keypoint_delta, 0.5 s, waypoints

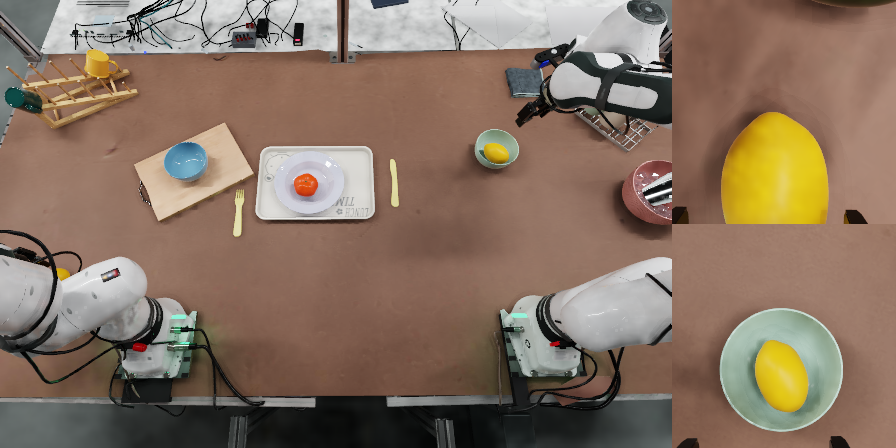R 517 798 610, -6 99 13, 90 0 43, 68. L -824 987 216, 1 100 2, -54 -1 84, 78. Camera 1040, -1 93 36, 100 1 0

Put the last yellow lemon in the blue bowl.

R500501500504499502496499498 L488521499495502497499500489
